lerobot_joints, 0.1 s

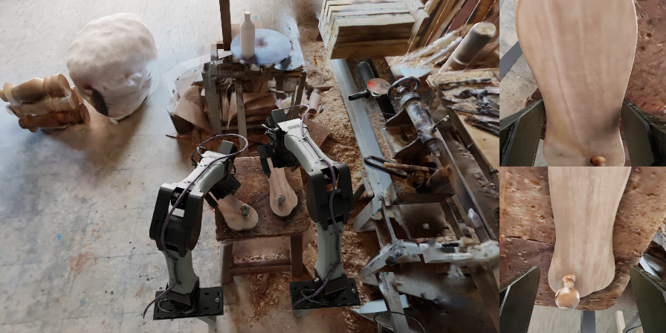R joints 13 119 101 -60 -1 1, 405 -112 88, 20 6 -98, 21 -98 -1, 87. L joints -20 109 76 -52 -12 -58, 329 99 43, 16 16 -97, 64 -77 -3, 74. Camera -118 26 952, 54 -3 -84, -6 -100 0
{"right_j1.pos": 13.3, "right_j2.pos": 119.4, "right_j3.pos": 101.3, "right_j4.pos": -59.9, "right_j5.pos": -0.6, "right_j6.pos": 1.0, "right_grip.pos": 100, "left_j1.pos": -19.5, "left_j2.pos": 108.6, "left_j3.pos": 75.6, "left_j4.pos": -51.6, "left_j5.pos": -11.7, "left_j6.pos": -58.4, "left_grip.pos": 85}

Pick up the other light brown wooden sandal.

{"right_j1.pos": 13.4, "right_j2.pos": 119.6, "right_j3.pos": 101.2, "right_j4.pos": -58.5, "right_j5.pos": -0.2, "right_j6.pos": 1.6, "right_grip.pos": 100, "left_j1.pos": -18.8, "left_j2.pos": 104.9, "left_j3.pos": 74.7, "left_j4.pos": -53.4, "left_j5.pos": -11.9, "left_j6.pos": -59.7, "left_grip.pos": 38}
